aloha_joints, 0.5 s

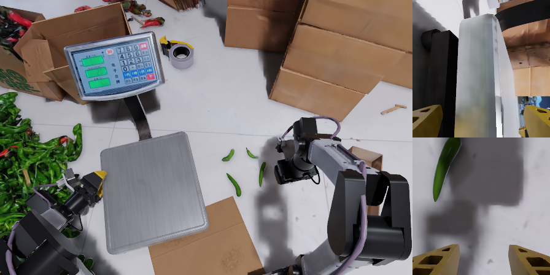R joints -21 102 57 -44 -1 -17, 276 -284 98, 2 2 -100, -7 -100 -2, 41. L joints 34 141 77 -2 76 -12, 448 295 82, 62 -75 -23, -2 -31 95, 68. Camera 97 23 896, 44 -11 -89, -28 -96 -2
[0.596, 2.461, 1.341, -0.036, 1.326, -0.211, 0.72, -0.360, 1.788, 0.986, -0.763, -0.018, -0.290, 0.43]

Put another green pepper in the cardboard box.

[0.596, 2.461, 1.341, -0.036, 1.326, -0.211, 0.72, -0.097, 1.757, 0.994, -0.785, 0.014, -0.125, 0.51]
